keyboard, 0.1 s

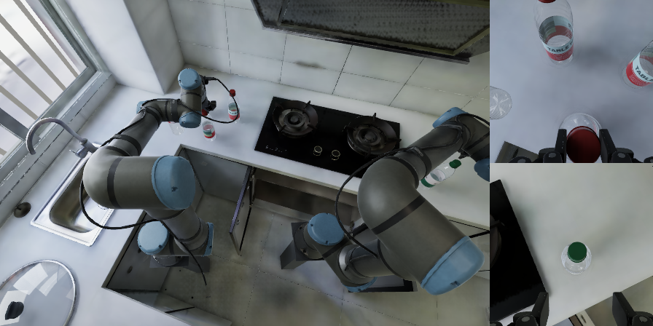R 795 752 416, 25 93 27, 73 0 -68, 60. L -211 852 759, -1 93 38, 100 0 3, 32. Camera 1075, -2 87 49, 100 2 0

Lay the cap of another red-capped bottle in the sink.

R> x1 L> r1 x32
